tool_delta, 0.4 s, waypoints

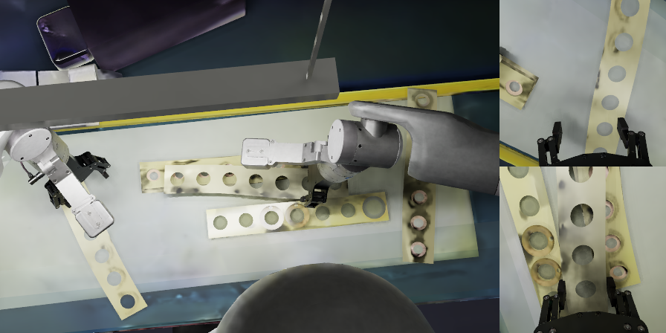R 99 1078 212, -21 98 -1, 4 2 100, 51. L -279 1068 202, 12 98 -14, -76 0 -65, 70. Camera 1118, 0 98 22, 100 0 0

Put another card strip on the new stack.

R525509502501500491493 L492514498497499510501
